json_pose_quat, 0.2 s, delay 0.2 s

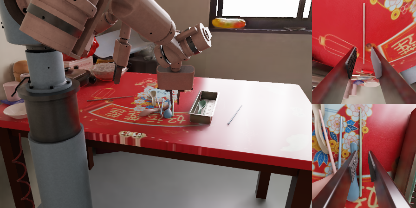R 523 87 35, 22 33 -92, 84 -55 0, 21. L 339 322 95, -23 6 -97, -20 -98 -1, 29. Camera -105 -867 493, 45 81 -38, 87 -49 0
{"right": {"position": [0.523, 0.087, 0.035], "rotation": [0.095, -0.861, -0.465, -0.180], "gripper": 0.021}, "left": {"position": [0.339, 0.322, 0.095], "rotation": [0.017, -0.988, 0.099, 0.116], "gripper": 0.029}}

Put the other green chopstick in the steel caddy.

{"right": {"position": [0.533, 0.106, 0.037], "rotation": [0.114, -0.853, -0.461, -0.215]}, "left": {"position": [0.336, 0.322, 0.092], "rotation": [0.018, -0.988, 0.100, 0.120], "gripper": 0.030}}
